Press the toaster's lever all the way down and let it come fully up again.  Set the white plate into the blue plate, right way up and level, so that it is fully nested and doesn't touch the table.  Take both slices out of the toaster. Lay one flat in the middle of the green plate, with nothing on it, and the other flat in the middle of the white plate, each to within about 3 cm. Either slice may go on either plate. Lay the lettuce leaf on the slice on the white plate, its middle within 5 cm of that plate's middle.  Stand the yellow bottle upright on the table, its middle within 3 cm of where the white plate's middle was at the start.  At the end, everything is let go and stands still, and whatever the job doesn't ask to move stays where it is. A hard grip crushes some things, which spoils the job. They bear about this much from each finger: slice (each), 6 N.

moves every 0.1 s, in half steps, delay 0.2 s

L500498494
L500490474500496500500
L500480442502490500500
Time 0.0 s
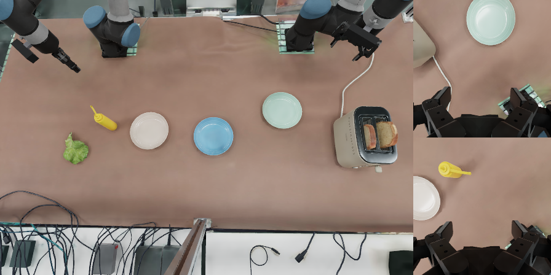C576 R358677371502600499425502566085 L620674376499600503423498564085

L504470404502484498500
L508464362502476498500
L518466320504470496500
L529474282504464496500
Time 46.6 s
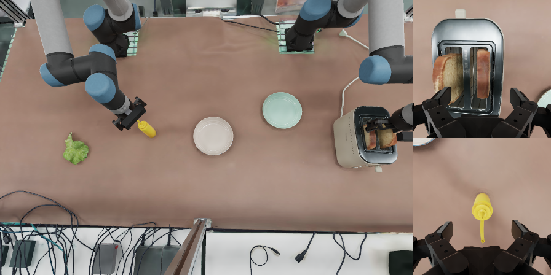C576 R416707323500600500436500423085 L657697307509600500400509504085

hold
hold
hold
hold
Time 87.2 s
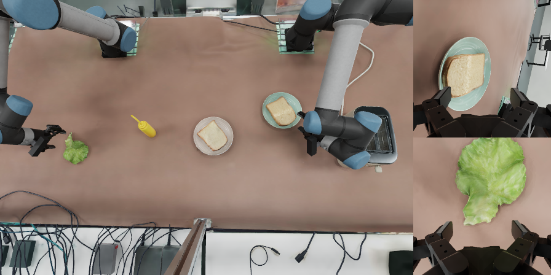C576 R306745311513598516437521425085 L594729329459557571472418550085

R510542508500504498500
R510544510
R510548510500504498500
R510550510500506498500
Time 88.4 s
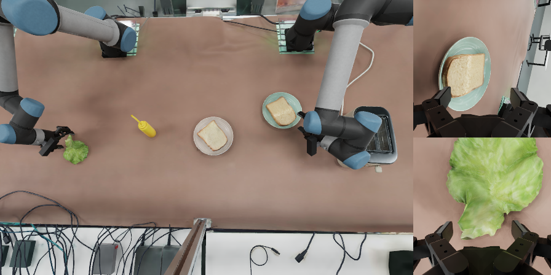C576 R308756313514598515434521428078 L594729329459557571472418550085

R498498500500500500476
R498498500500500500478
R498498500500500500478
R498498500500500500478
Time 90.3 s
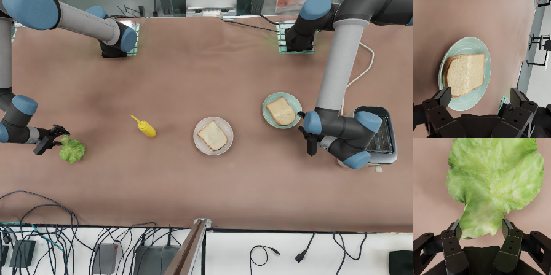C576 R308748314514598516434522428057 L594729329459557571472418550085

R500488498
R500492498
R500494498
R500496498
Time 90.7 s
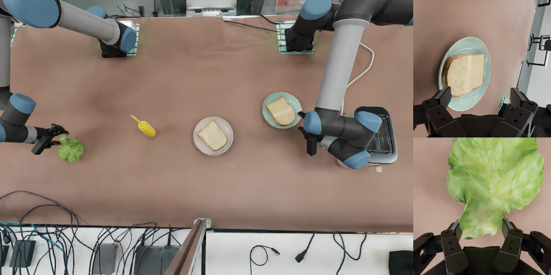C576 R308746314514598516434522428057 L594729329459557571472418550085

hold
hold
hold
hold
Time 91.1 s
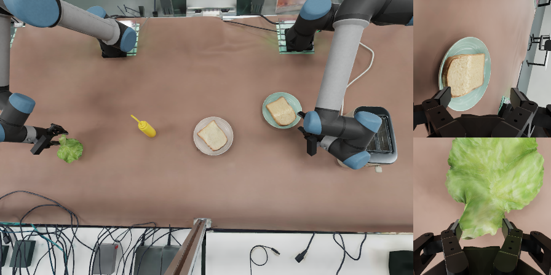C576 R308745313514598516434521428057 L594729329459557571472418550085

hold
R510502494
R538500476500494500490
R584498452500486500490
R644496424500478500490
R708496401500468500490
R774494387500460500490
R730498411500468500490
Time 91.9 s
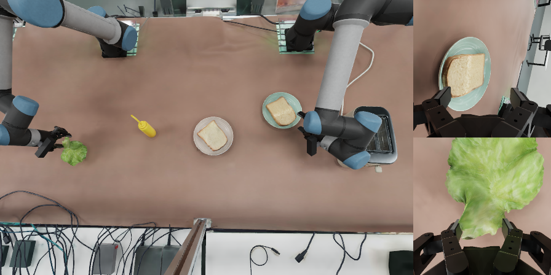C576 R316744308513598516438520425057 L594729329459557571472418550085

R778496417502464500490
R710500445502474500490
R768498449502466498490
R708502467502474498490
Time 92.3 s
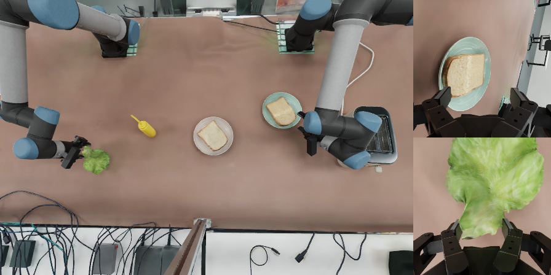C576 R342743297510598517448520417057 L594729329459557571472418550085

R778500475502466498490
R718502487502474500490
R788500503502466500490
R724502509502474500490
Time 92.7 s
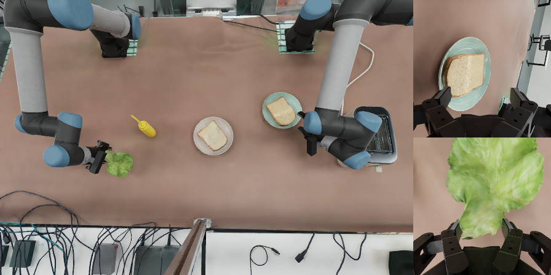C576 R374742291508598518460520410057 L594729329459557571472418550085

R788500531502466500490
R722502529502474500490
R780500557502466500490
R716504549502474500490
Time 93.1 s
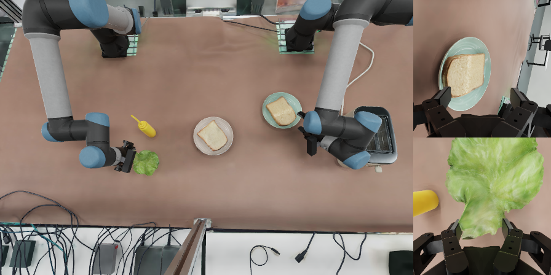C576 R404741291506598519472520406057 L594729329459557571472418550085

R764502579502468500490
R700504565502476500490
R736504593502472500490
R750504613502470500490
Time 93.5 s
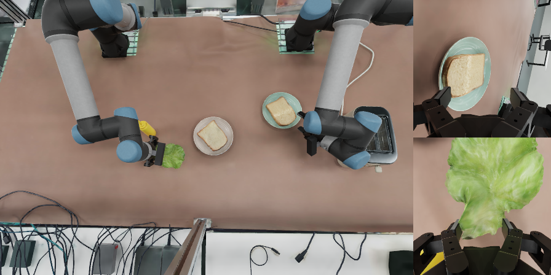C576 R434740297503598520484520403057 L594729329459557571472418550085

R702504597502476500490
R700504607502474500490
R674506604502478500490
R640506588502482500490
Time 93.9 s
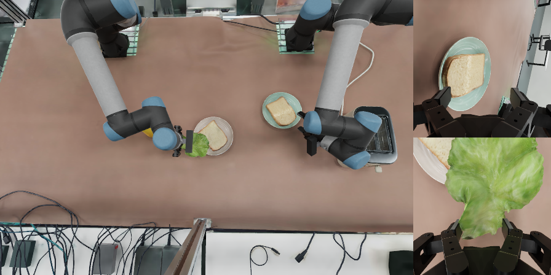C576 R461739308501598520495520402057 L594729329459557571472418550085

R598508564502488502490
R558508542502492502490
R530510524
R514510512
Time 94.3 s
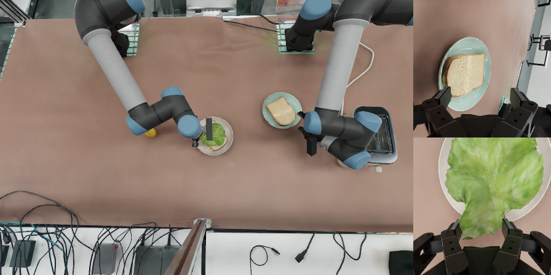C576 R479739318500598520503520402057 L594729329459557571472418550085

R506510506
R502510504
R500510502
R500508502
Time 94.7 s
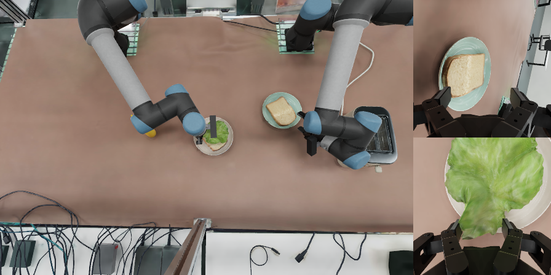C576 R482739320499598520505520402057 L594729329459557571472418550085

R498504500
R498502500
hold
hold
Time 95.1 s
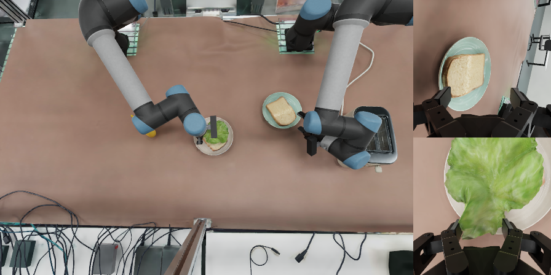C576 R482740320498598521505521402057 L594729329459557571472418550085

hold
R500510500
R500522500
R500534500
R500544500
R500538500
R500528500
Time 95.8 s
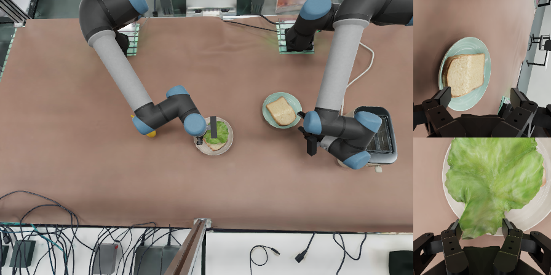C576 R482742320498598521505521402057 L594729329459557571472418550085

R500518500
R498510500500500500528
R498506500500500500528
R498502500500500500528
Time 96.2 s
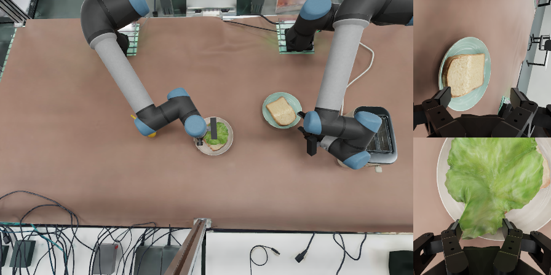C576 R482745320499598521505521402057 L594729329459557571472418550085

R500500500500500500528
R500498500500500500521
R500498500500500500507
hold
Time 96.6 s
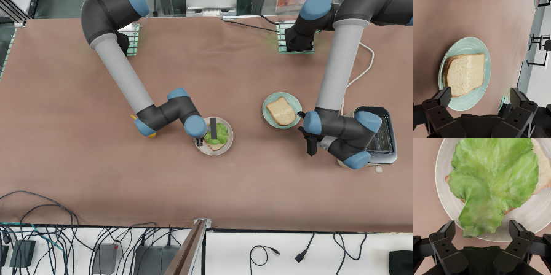C576 R482746320498598521505521402081 L594729329459557571472418550085

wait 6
R500486498
R500474496
R500462496
R500452494
R502446494
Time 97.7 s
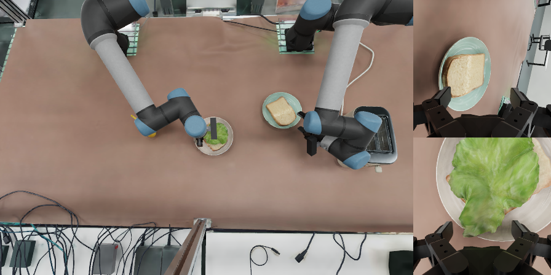C576 R481746320498598521505521402085 L594729329459557571472418550085

R502446494
R502444492
R500444492
R500442492
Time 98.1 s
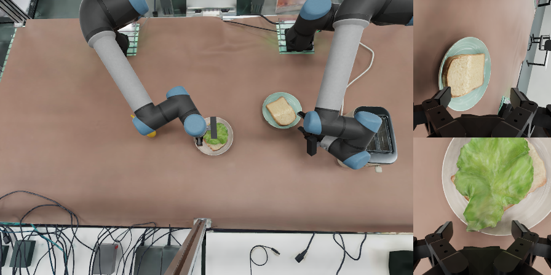C576 R481741320498598521504522402085 L594729329459557571472418550085

R500442492
R500442494
R502444494
R502456494
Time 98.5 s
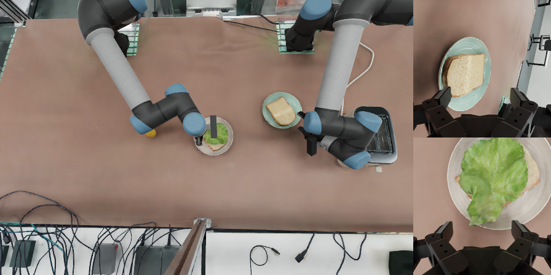C576 R481735319498598522504522402085 L594729329459557571472418550085

R502468496
R500478496
R500484498
R500488498
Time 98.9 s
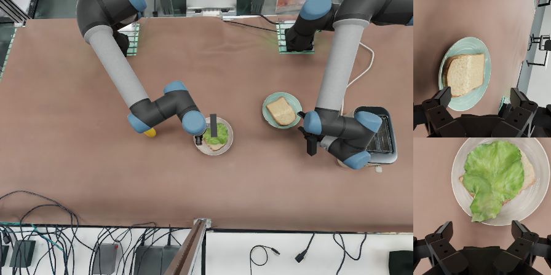C576 R482730319498598522504522402085 L594729329459557571472418550085

R500490498
R500490498
R500494498
R500496498
